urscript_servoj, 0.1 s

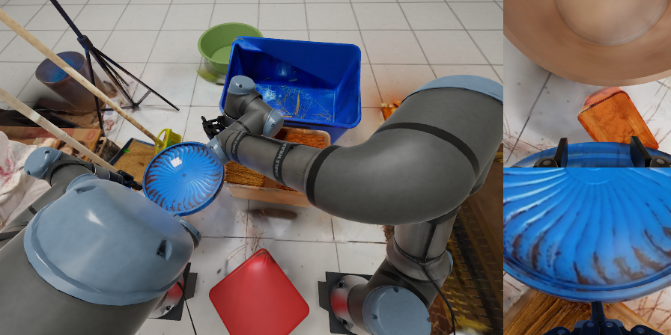R joints -42 -122 -94 -51 112 -75, 466 154 308, -24 29 -93, 84 54 -5, 0. L joints -31 -74 -144 -62 79 -62, 287 426 315, 9 -23 -97, 85 53 -5, 60. Camera 71 -3 1015, 44 5 -89, 6 -100 -3
servoj([-0.7364, -2.1263, -1.6477, -0.8861, 1.9491, -1.3009]) # right
rq_move(255) # right
servoj([-0.5378, -1.2842, -2.5059, -1.0774, 1.3731, -1.0905]) # left
rq_move(79) # left

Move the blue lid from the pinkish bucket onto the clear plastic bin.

servoj([-0.7641, -2.1054, -1.6728, -0.8848, 1.9593, -1.3123]) # right
servoj([-0.6142, -1.2999, -2.4989, -1.0658, 1.3603, -1.1405]) # left
rq_move(81) # left
